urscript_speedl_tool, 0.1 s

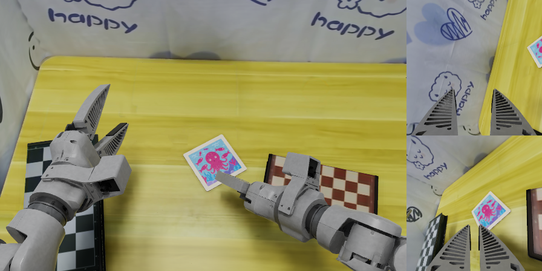R 46 781 356, -59 58 57, 72 69 5, 18. L -171 636 431, 21 29 93, 25 91 -34, 81. Camera 861, 0 86 51, 100 0 0

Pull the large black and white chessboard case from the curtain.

speedl(in_tool([-0.017, -0.091, 0.113, 0.24, -0.14, 0.13]), a=5) # right
rq_move(214) # right
speedl(in_tool([0.000, 0.000, 0.000, 0.00, 0.00, 0.00]), a=5) # left
rq_move(79) # left
